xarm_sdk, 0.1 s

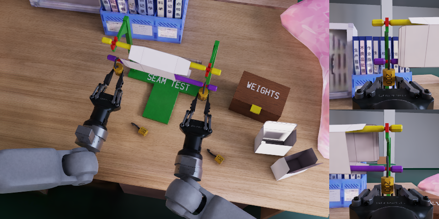R 556 -17 186, 100 -1 4, -1 -100 1, 27. L 580 245 188, 99 -10 6, -10 -100 -1, 27. Camera 92 -6 1163, 38 8 -92, 21 -98 0
right.set_servo_cartesian([555.5, -17.3, 185.8, 11.4, -87.8, 168.1])
right.set_gripper_position(225)
left.set_servo_cartesian([580.5, 245.0, 187.6, -6.9, -86.6, -178.6])
left.set_gripper_position(225)

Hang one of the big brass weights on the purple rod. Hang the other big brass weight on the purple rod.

right.set_servo_cartesian([560.6, -17.4, 184.3, 9.2, -87.7, 170.2])
right.set_gripper_position(0)
left.set_servo_cartesian([585.7, 245.0, 186.3, -5.2, -86.6, -180.1])
left.set_gripper_position(0)
